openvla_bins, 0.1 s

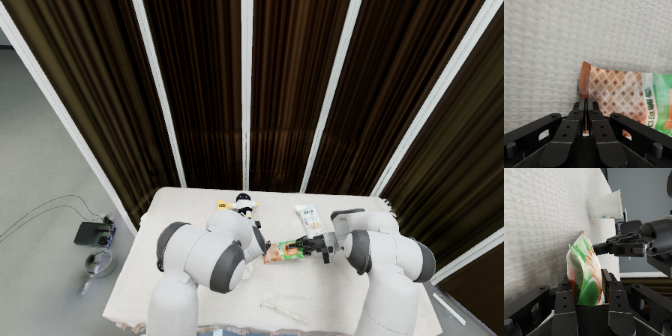R 195 388 1163, -96 22 18, -29 -76 -59, 28. L 52 407 1167, 35 62 70, 93 -32 -18, 1. Camera 1150, 3 -70 -72

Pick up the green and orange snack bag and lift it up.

128 126 125 128 127 129 85 122 123 122 128 135 123 0
